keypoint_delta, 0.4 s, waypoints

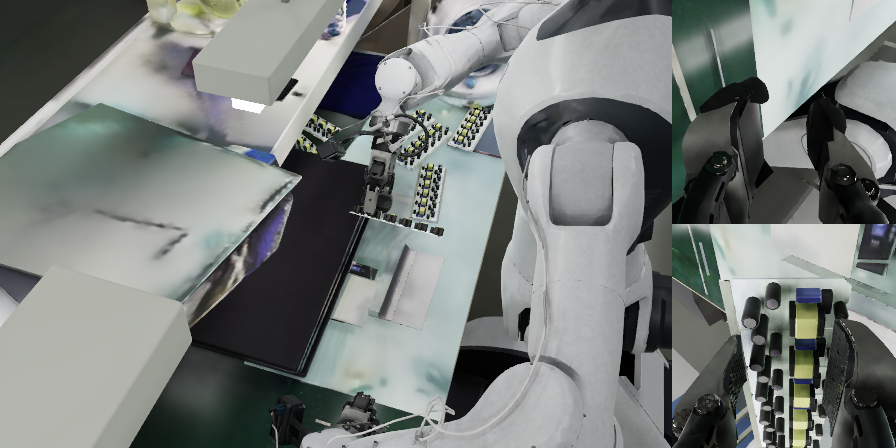R 68 893 902, -22 74 -63, 25 67 70, 43. L 47 967 526, 25 62 75, 20 -79 58, 20. Camera 1044, 0 72 70, 100 0 0

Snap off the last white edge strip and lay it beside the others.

R497501501511529530490471470 L524443641505501497501507491
